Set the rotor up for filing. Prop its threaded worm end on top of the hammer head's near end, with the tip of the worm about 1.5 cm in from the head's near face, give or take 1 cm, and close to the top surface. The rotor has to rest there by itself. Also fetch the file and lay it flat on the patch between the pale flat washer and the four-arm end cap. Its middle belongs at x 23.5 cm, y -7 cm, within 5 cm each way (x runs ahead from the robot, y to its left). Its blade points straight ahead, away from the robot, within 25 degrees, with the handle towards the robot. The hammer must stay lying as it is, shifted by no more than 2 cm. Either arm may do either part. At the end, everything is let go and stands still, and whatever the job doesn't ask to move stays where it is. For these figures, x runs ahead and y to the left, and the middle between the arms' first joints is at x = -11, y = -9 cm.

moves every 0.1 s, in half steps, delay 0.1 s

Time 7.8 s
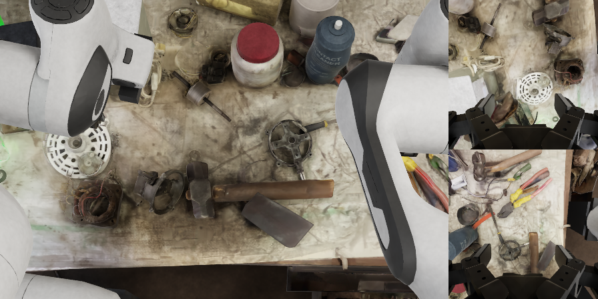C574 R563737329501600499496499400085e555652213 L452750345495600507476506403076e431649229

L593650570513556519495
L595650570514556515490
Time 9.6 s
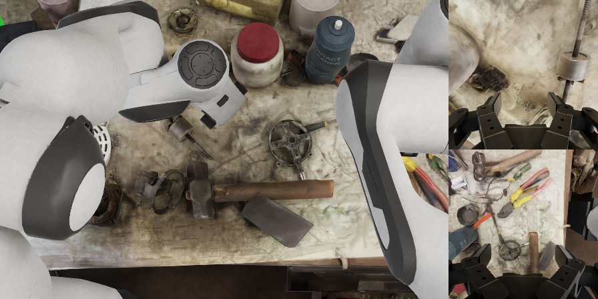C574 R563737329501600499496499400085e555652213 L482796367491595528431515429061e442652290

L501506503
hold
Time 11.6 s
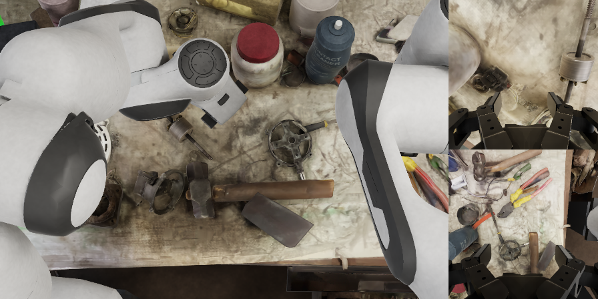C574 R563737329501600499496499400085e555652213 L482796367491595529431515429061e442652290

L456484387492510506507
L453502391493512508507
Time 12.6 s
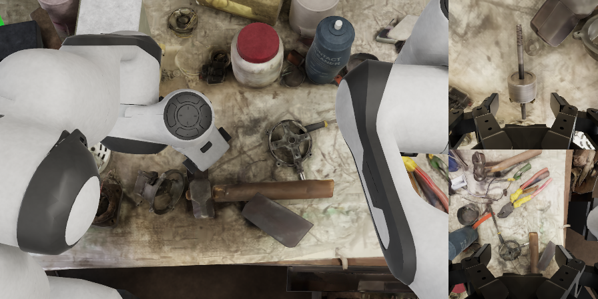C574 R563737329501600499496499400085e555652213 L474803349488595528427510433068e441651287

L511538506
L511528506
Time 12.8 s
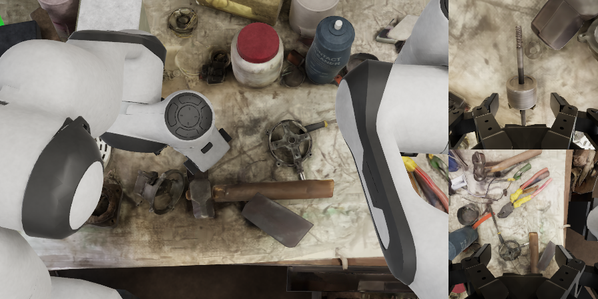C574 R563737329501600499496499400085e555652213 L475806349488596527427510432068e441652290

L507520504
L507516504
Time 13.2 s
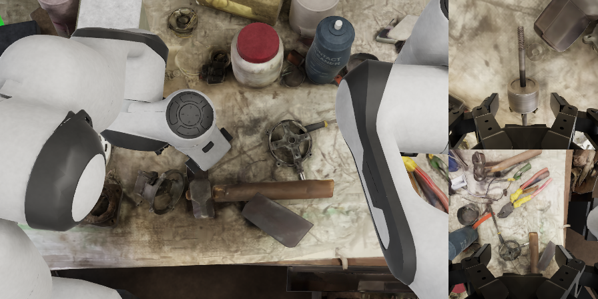C574 R563737329501600499496499400085e555652213 L475806350488596527427510432067e441653292

L506514500496500499483
L506510500496500499489
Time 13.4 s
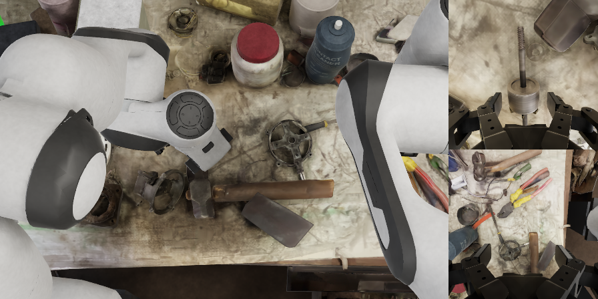C574 R563737329501600499496499400085e555652213 L475807350488596527427510433059e441653292

L504506501499500497460
L502502501499500497460
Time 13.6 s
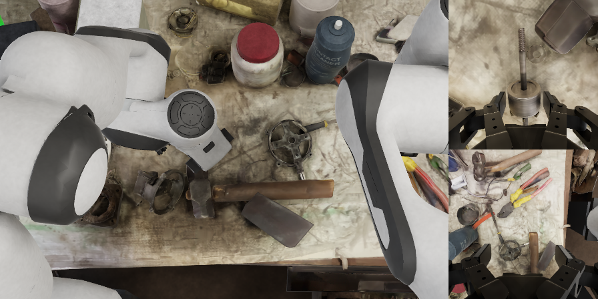C574 R563737329501600499496499400085e555652213 L476808350489596526427509433047e442654293

L508480501500500500460
L515460499500500500460
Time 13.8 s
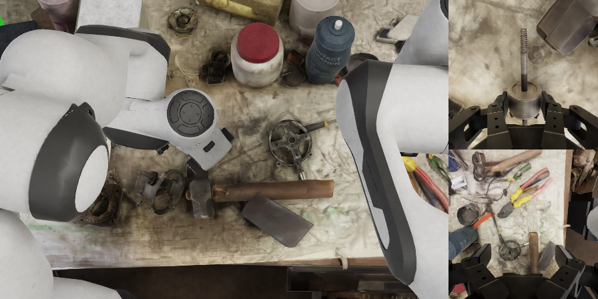C574 R563737329501600499496499400085e555652213 L476808350489596526427510432041e442654294

L535426490500488500460
L550394482500478500460
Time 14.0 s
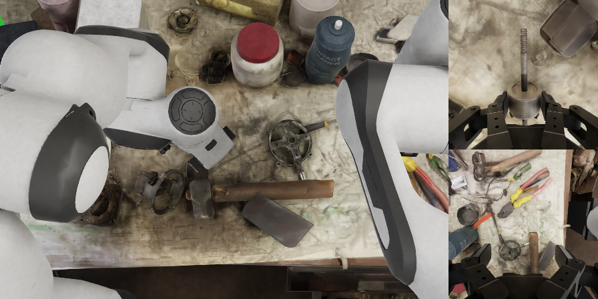C574 R563737329501600499496499400085e555652213 L479807350490597523430509430041e442653292

L553394465502452501490
L547408444504430501490
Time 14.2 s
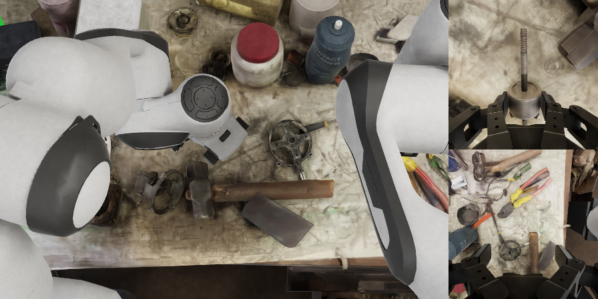C574 R563737329501600499496499400085e555652213 L484803350490597520435509424041e443652289

L538436428504412501490
L533460422503402499490
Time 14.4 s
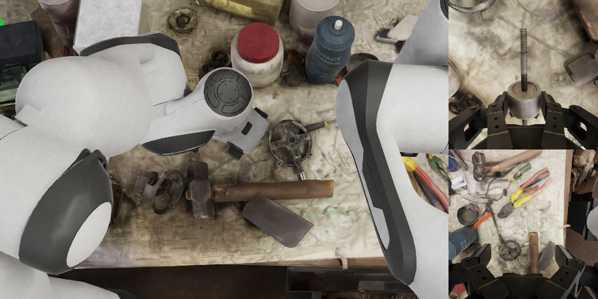C574 R563737329501600499496499400085e555652213 L491797346486597518456510411041e445650282

L531474424501396496490
L531480430499394496490
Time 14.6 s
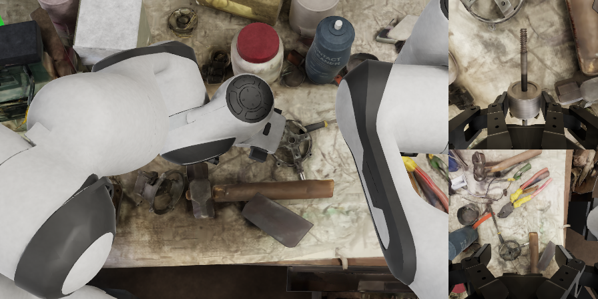C574 R563737329501600499496499400085e555652213 L495796340484598514481510402041e447649279

L529478436501394496490
L528478438504396495490
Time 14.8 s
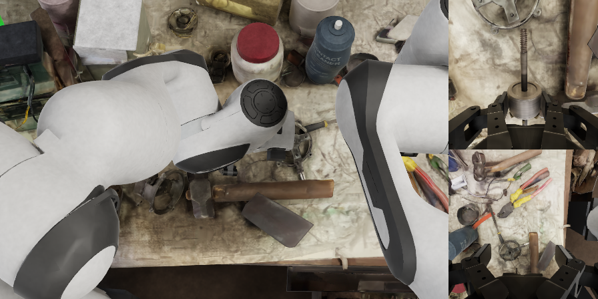C574 R563737329501600499496499400085e555652213 L498796335483598509509510401041e448649278

R496516505499498502500 L523478434504396495490
R492530512501494503500 L518480430506394496490
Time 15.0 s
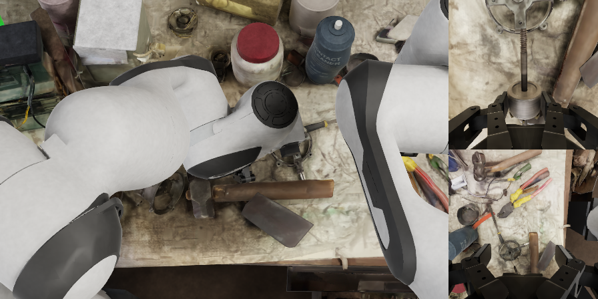C574 R563737330501600499496499400085e555652213 L501796330483598505536511407041e449649278

R481570526500488506487 L507478427505394497490
R470608535499482508487 L497478424507394498490
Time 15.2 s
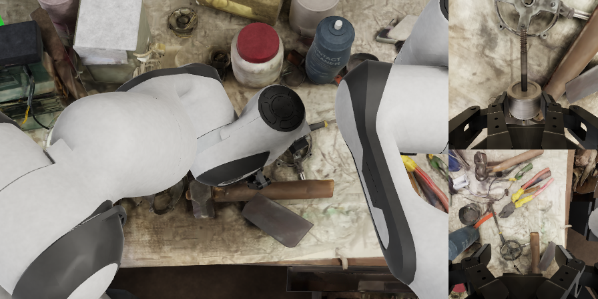C574 R562739331501600501498501400083e555652214 L504796325484599501560510421041e450649277

R461642542496478511478 L484476417509396499490
R458662547495476515489 L473476414510396501490
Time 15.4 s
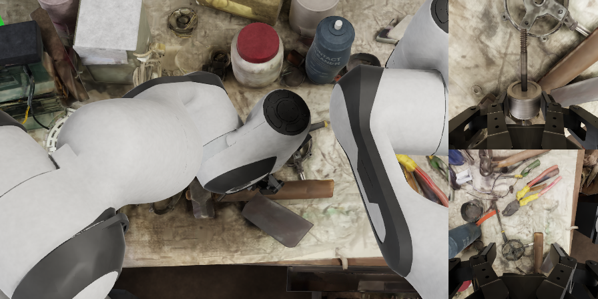C574 R560747334500600502503502400071e556650219 L507797320486599497580510441041e450648275

R456670551493476515480 L462474410512396502490
R458670554493476515489 L455474412514394502490
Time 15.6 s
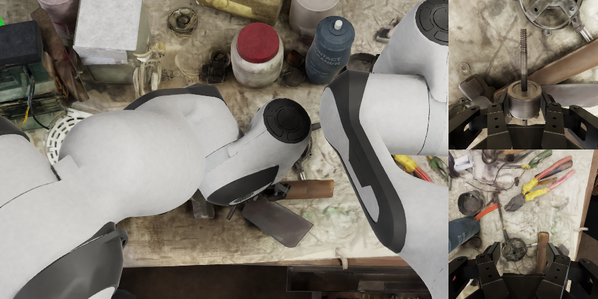C574 R557758338496600502510503401060e557647229 L507797314487599494593510465041e450648272

R460668554493476515481 L450476413516394503490
R460666554493476515490 L447480416517394505490
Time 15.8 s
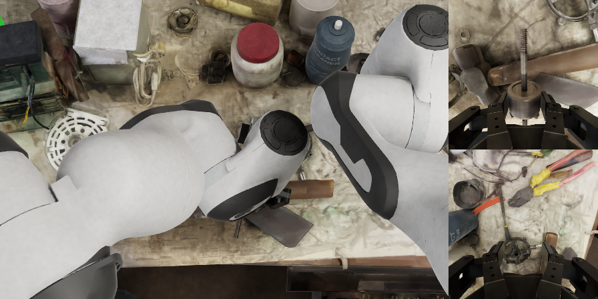C574 R553770342493600502516503401049e558645241 L506796307488599491599512492041e449647267

R465654550494480513486 L447490422517402505490
R471642550493484508494 L447500429517408505490
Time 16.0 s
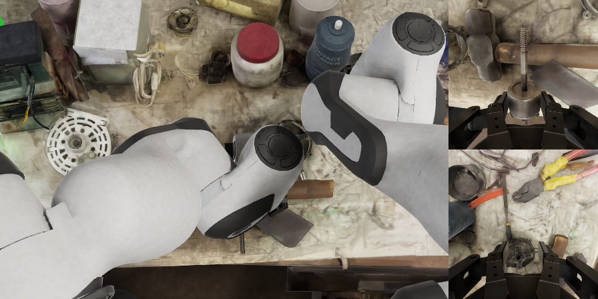C574 R551779344490599501520503402041e558645251 L504796302488599491598513513041e448646263

R477620545494488504494 L453518445515424505490
R483602539497492503500 L456536459513438504490
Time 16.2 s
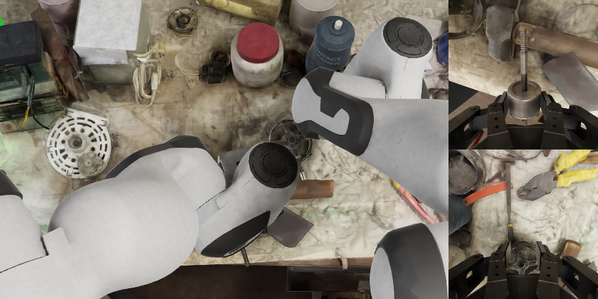C574 R549788347488599499524502403035e557646264 L503797296488599491593514535041e448646259

R486576529 L463538478510460503490
R489556522 L470540490506476502490
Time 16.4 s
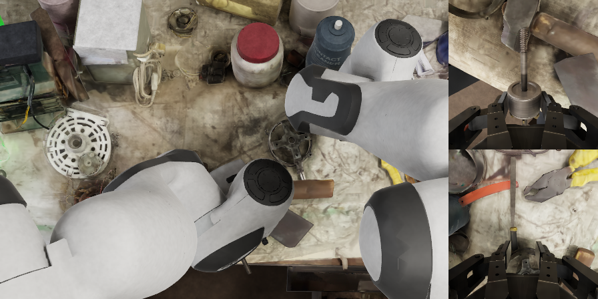C574 R548795349488599498526502403034e555648273 L501799293489599492586514549041e448646258

R491534514 L473528500502488501490
R491518510 L477520505500494500490
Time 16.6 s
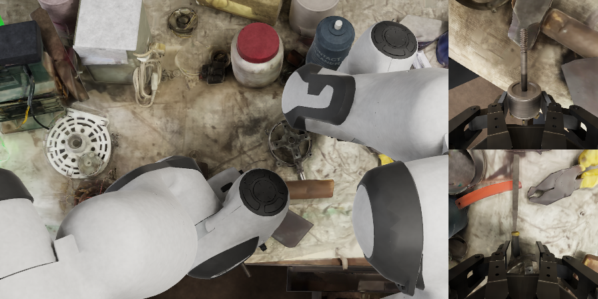C574 R548799350488599498526501404034e555650277 L500802292489599493583513554041e449646260

R491510508 L477510505
R492508506 L477504505
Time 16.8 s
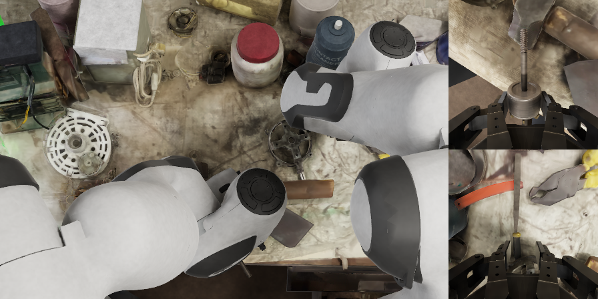C574 R548800351488599498526501404034e554651279 L500803291490599492582513555041e450646262

R492508504 L479500506
R492510504 L479500508
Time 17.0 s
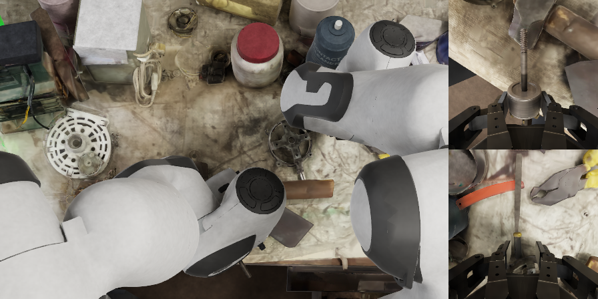C574 R547800351487599498526501404034e554651279 L500803291490599492582513555041e450647263

R495510503 L479500506
R499508504 L481500507
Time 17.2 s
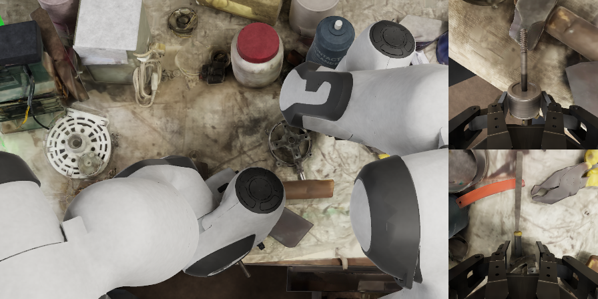C574 R547800351487599498527502404034e554651279 L500804291490599492582513556041e450647263

R501508503 L486498506
R501504503 L490496505
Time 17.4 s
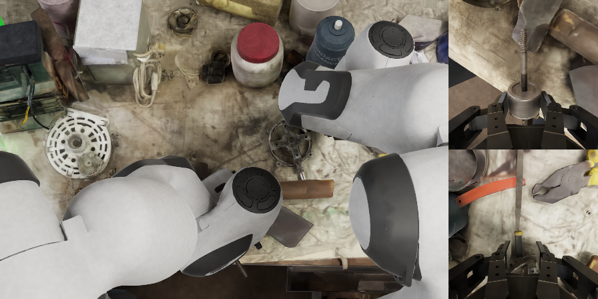C574 R546801351487599498527501404034e554651280 L498804292489599492582514556041e450647263

L496494505
L498494506
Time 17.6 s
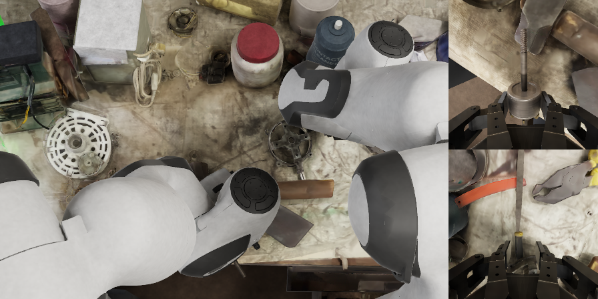C574 R547801351487599498527501404034e554651280 L498804292489599492582513556041e450646263

L499494504
L499496502
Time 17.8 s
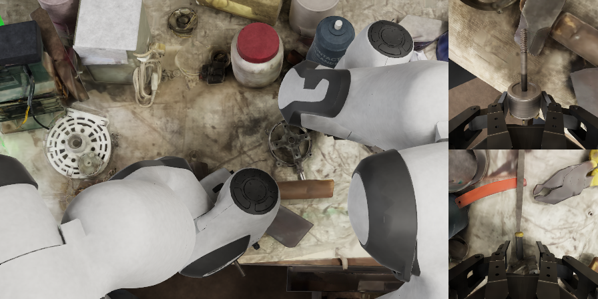C574 R547801351487599498527501404034e554651280 L498804292489599493582513556041e450646262

hold
hold
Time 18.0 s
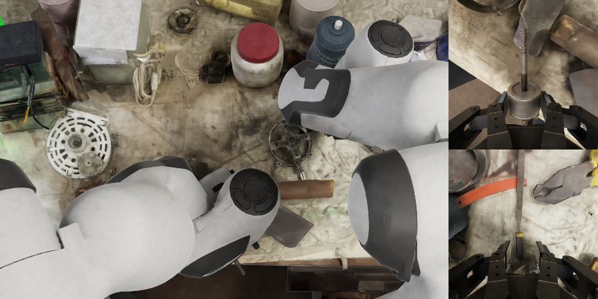C574 R547801351487599498527501404034e554651280 L498803292489599494582512556041e449646261

hold
hold
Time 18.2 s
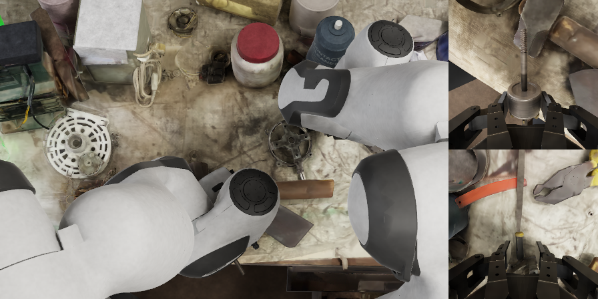C574 R547801351487599498527501404034e554651280 L498803293489599494582512556041e449646261

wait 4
R494510506 L503508490499502502490
R485524514 L507516485501506503490
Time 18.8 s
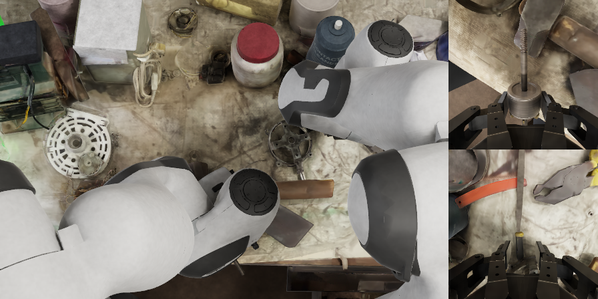C574 R546801351487599498527501404034e554651280 L497803292489599494582513555041e449646261

R487534515 L507520485
R489542513 L509524486
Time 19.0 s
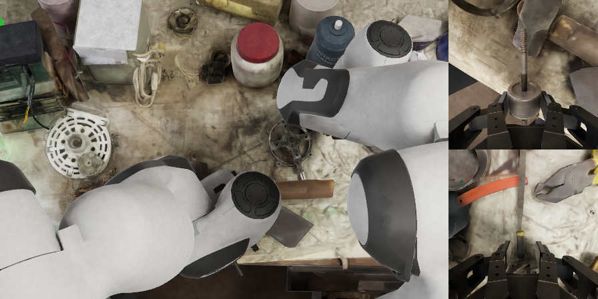C574 R545802352486599498526502404034e554652281 L497804292487599496585513552041e450646261

R497544510 L510526488498494499490
R502542507 L511528491497492497490
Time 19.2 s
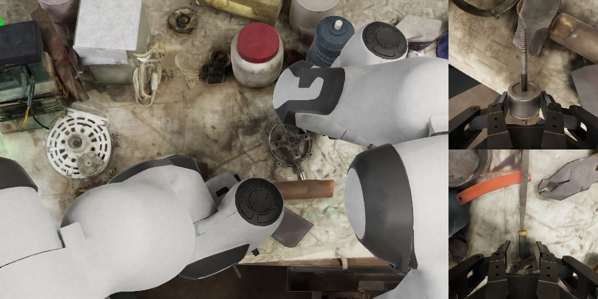C574 R544804352486599498527502404034e553653283 L497804292486599497585514551041e450646262

R502530507 L513528492496492494490
R502520507 L513526494494492494490
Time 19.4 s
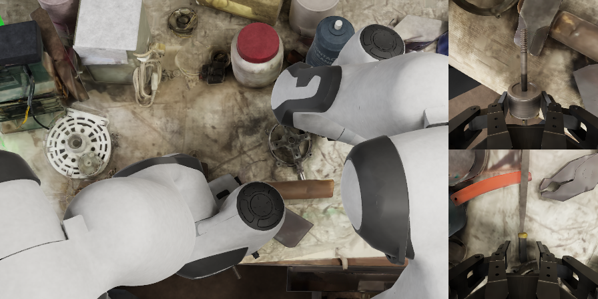C574 R545807352487599498527502404034e553654286 L497805291486599498585514551041e450647264

R501512509 L512522495494492494490
R502508507 L512518495495492496490
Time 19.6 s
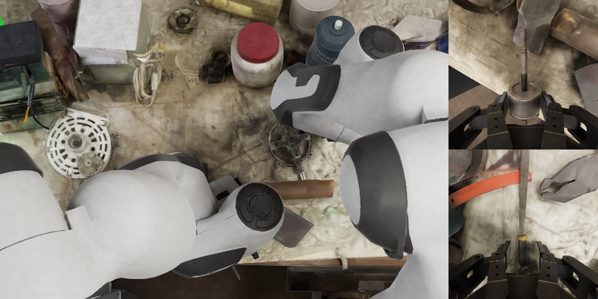C574 R545807352487599498527501404034e553654286 L497806291486599497585514551041e451647266

R500508506 L514514496495492496490
R501508504 L514512496497492497490
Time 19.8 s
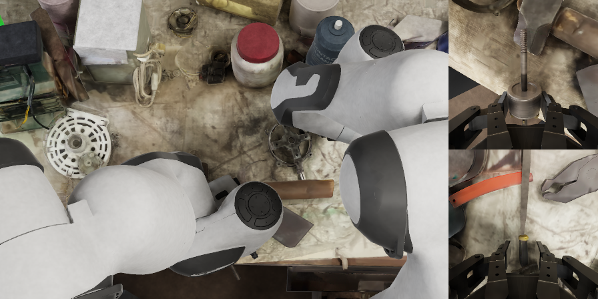C574 R545807353487599498527502404034e553654287 L496807291486599497585514551041e451647267

R501508503498498499491 L516512497497492495490
R501506503498500499491 L514512496497492497490
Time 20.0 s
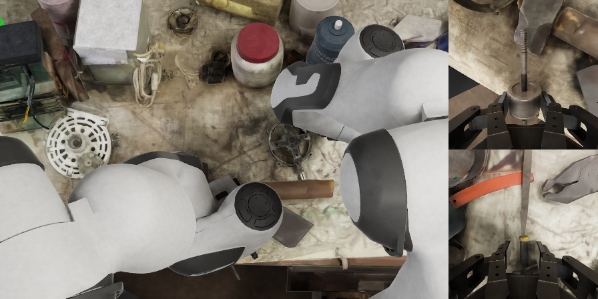C574 R545808353487599498527502404034e553655287 L497807291486599497585513552041e451647267

R499502502498500499467 L511510497495494496523
R500500500500500500475 L509506499496498499523
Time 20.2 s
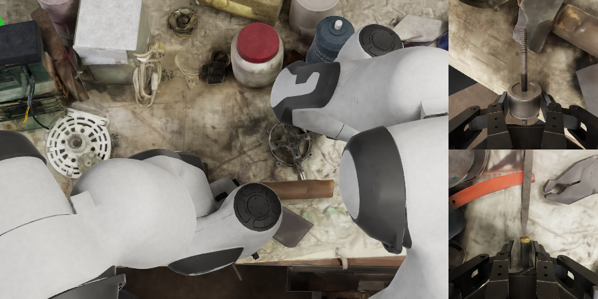C574 R545808353487599498527501404024e553655288 L497808291487599497584513553041e451647269

R500500500 L500500500500500500523
R500500500500500500509 L500500500500500500516
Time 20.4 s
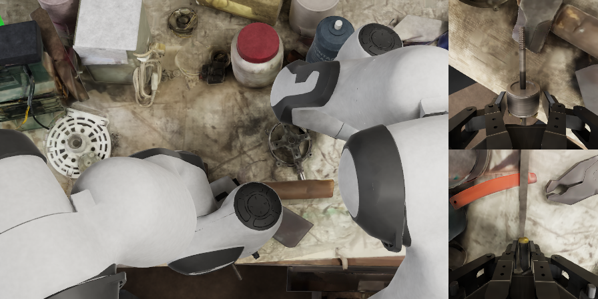C574 R545808354487599498527501404014e553655288 L498808291488599496584512553059e451648269

R500500500500500500509 L498500499500500500505
R500500500500500500509
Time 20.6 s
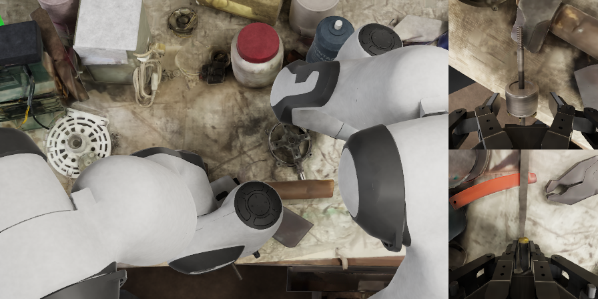C574 R545809354487599498527501404021e553655288 L498808291488599496584512553064e452648269

hold
hold
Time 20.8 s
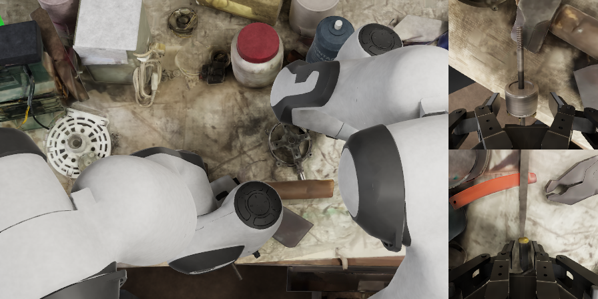C574 R545809354487599498527501404023e553655288 L498808291488599496584512554064e452648269

L496500499
R500498500500500500477 L498484499
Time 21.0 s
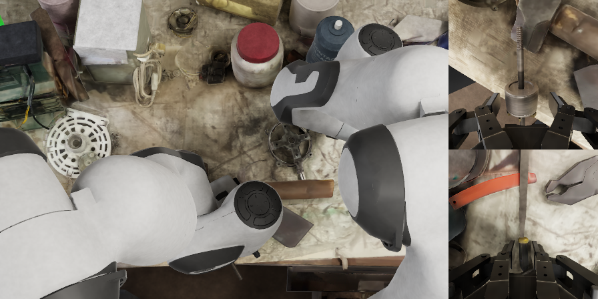C574 R545809354487599498527501404023e553655288 L498808291488599496584512554064e452648269

R500498500500500500477 L500468500
R500498500500500500479 L499430510
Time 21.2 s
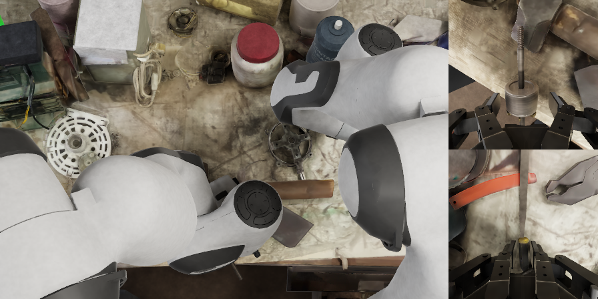C574 R545808354487599498527501404017e553655288 L498808291488599495583512555064e451648269

R501500498500500500486 L492396525506508502500
R504498499500500500486 L465380564511516499500
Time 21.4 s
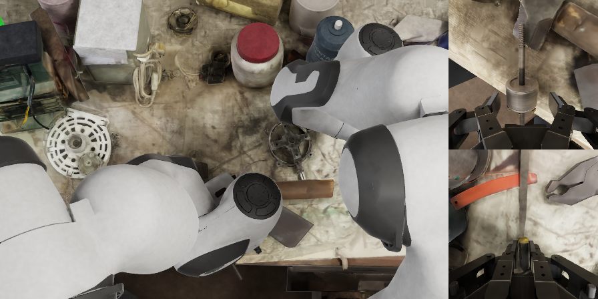C574 R545808354487599498527501404014e553655288 L498804291488599491582515555064e449646262

R510498503500500500486 L439378598514522496500
R515498505 L411392621511522493500
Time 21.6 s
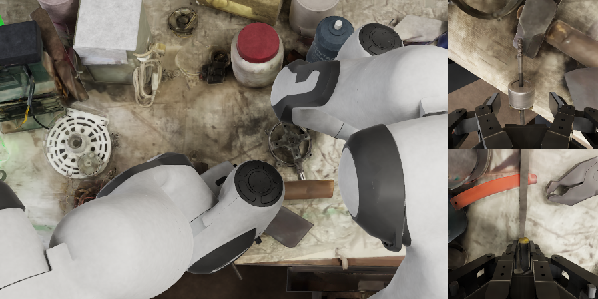C574 R545808354487599498527501404014e553655288 L496795298488599495585513552064e445646252

R520496509 L395410624507522492500
R524494510 L378424612502522492500
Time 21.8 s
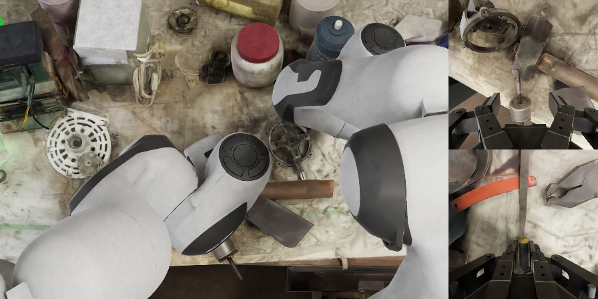C574 R546808354487599498526502404014e553655288 L492789306489599497587511549064e441646246

R526494510 L369432601502524492500
R523478507 L361430586502526494500
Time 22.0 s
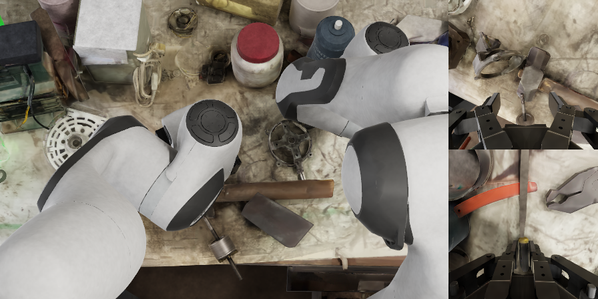C574 R548808355486599499526502403014e554655288 L481783319493600497589508544064e438646242

R518462504 L357428572504526495500
R515420499 L352424556504526495500
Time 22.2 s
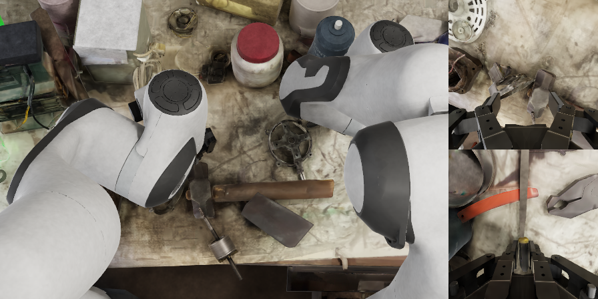C574 R549808356486599499526503403014e554655288 L473780325494600498591506541064e436646241

R514380494 L351422547504528493500
R486372453498492499490 L359424535502526492500
